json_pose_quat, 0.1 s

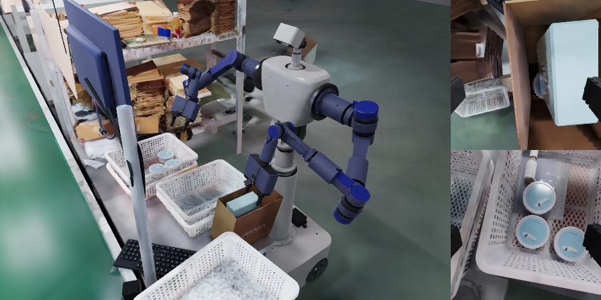R 456 -324 322, 56 15 -81, 26 -97 0, 82. L 444 282 301, 27 -3 -96, -12 -99 0, 79. Camera 1080 1033 1188, -46 -68 -56, -83 56 0
{"right": {"position": [0.456, -0.324, 0.322], "rotation": [0.040, -0.944, -0.125, -0.303], "gripper": 0.082}, "left": {"position": [0.444, 0.282, 0.301], "rotation": [0.009, 0.989, -0.059, 0.137], "gripper": 0.079}}

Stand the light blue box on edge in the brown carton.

{"left": {"position": [0.430, 0.318, 0.320], "rotation": [0.012, 0.977, -0.075, 0.198], "gripper": 0.081}}
